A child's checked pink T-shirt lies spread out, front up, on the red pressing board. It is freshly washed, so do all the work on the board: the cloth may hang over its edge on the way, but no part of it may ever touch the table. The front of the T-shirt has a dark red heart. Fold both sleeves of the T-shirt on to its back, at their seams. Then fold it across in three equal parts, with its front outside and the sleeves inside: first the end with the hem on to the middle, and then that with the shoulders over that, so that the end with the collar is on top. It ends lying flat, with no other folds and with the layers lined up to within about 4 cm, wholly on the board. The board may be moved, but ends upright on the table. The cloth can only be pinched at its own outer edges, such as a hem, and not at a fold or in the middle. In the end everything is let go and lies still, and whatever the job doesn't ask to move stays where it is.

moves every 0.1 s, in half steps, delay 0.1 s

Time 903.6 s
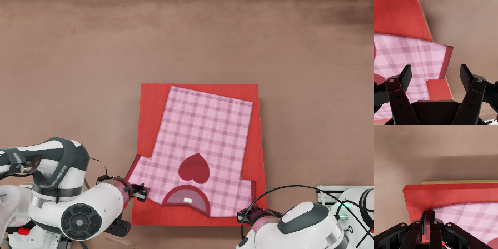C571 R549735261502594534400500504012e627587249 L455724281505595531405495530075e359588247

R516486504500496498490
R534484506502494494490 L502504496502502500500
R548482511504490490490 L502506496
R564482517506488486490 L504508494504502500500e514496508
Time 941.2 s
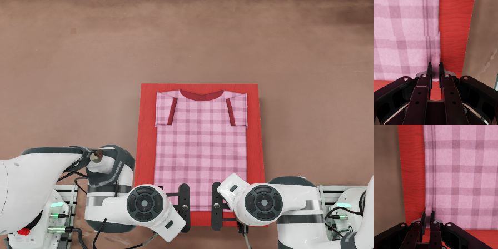C571 R537736259499600501504499600011e620587261 L477736260500600501500501400012e393587261

R498500500498500500489 L502500500500500500488
hold
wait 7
R498490498 L502490500498500500490
R498482498496498500490 L500482500496500500490
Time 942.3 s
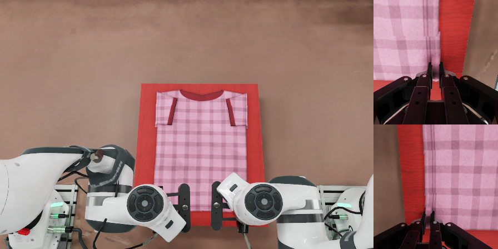C571 R537736260499600500504500600011e620587261 L477736260500600501501501400012e393587261

R500460500492498500490 L500460502490500502490
R500440504488500500490 L498440502486500502490
R500410516482500500490 L498410510476502502490
R502382526478500502490 L498386516470502500490
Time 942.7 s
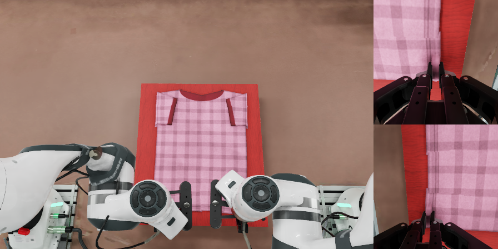C571 R537733259501600492504508600011e622587261 L478733261498600497502497400012e391587261

R504366538470498504490 L496372528460502500490
R510360544466498504490 L492368532454502500490
R513366558462500504490 L492376544450504497490
R513376566458500504490 L493384552446504497490
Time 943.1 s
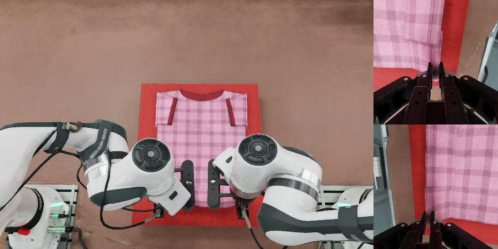C571 R536717266501597474504526597011e629585261 L478716269497598479502479402012e383585262

R513394578454500504490 L497398562444504497490
R511406584452500503490 L503410568442504495490
R507424592452498501490 L509426576440504495490
R501442598452498501490 L517444584440504495490
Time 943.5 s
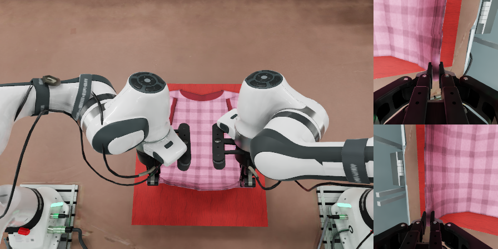C571 R538703280499588452503548588011e630586266 L475703283496590456503457410012e384586267

R495466608452498499490 L523466594442506495490
R491484616452498497490 L529480604442506495490
R491506618454496498490 L531500604446506493490
R489522616456496498490 L535514604448506493490
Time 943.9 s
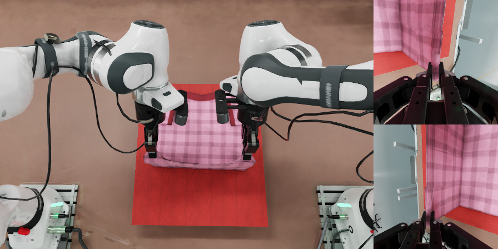C571 R540699298498574433502567574011e620590278 L474700300495577436504436423012e397590278

R489538608460496498490 L535532598452504491490
R489548602464496498490 L537542592456504492490
R489564592468494498490 L535560584460504490490
R489574584470494498490 L535572580462504488490
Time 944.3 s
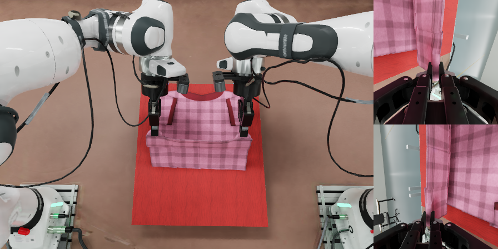C571 R540708314498561421502579561011e606601295 L474709316494563423505423437012e413602294

R489576568474496498490 L535574562468504488490
R489574554478496498490 L535572548472504488490
R490558536484496500490 L536556528478504488490
R490542522488496500490 L536540514482502486490
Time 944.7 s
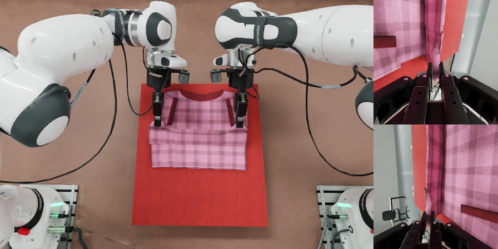C571 R540724324499551414501586551011e597615308 L474724326493554416505416446012e423617307

R490516510492498500490 L534516504486502486490
R492498504 L532498498488500486490
R492482500496498498520 L530482494490500486519
R494472498498498498520 L528474492492500486519
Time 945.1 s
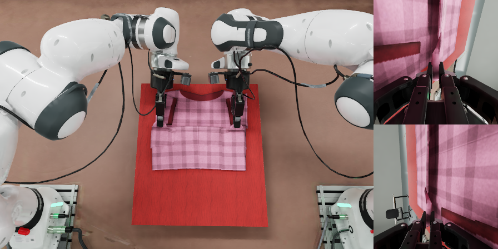C571 R539731326499549413500587549011e594622313 L475731328492551415504414448012e426625311

R494470496498498498520 L528470490492500486519
R496472496498498498509 L526470490492500486512
R498474496 L526472490492500486500
R500474496 L524474488492500486500
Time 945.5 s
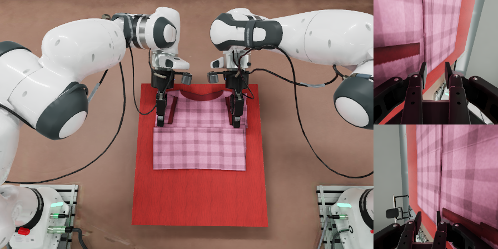C571 R538730326499549413500587549031e594622313 L476730328493551414503414449031e426625311

R500478496 L520478492494498488500
R500484498 L512486494496498492500
R502488498 L506492496
R502492498 L500494498
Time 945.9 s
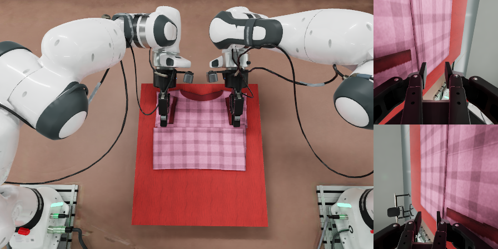C571 R538728326500548412499588548031e594622313 L479727327496549413499413451031e426625311

R504494498 L498496500
R502484522512504498500 L500488524512498500500
R502476546524504498500 L503478548522496498500
R499472578548510501500 L511472578548492497500
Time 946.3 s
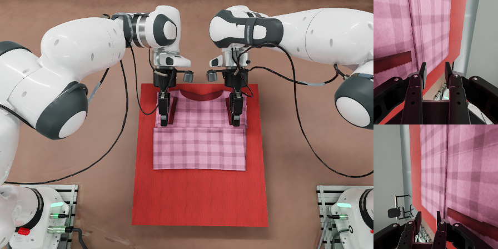C571 R537726328499550413501587550031e595620312 L479726329497550414498414450031e425623310

R499472600568512501500 L519470598568488497500
R501476596578514501500 L517476594578486499500
R507480578578514501500 L511480578580484501500
R509490556574512501500 L505492558574484499500
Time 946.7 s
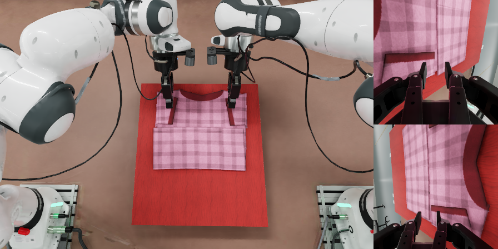C571 R534722346490576436506565576031e600611306 L485722346507576436499436424031e422614304

R514502544570512501500 L500500546570484499500
R516510538566512503500 L496508538564484499500
R518514536562512503500 L494510536562484497500
R520514532560512505500 L494510532560484497500
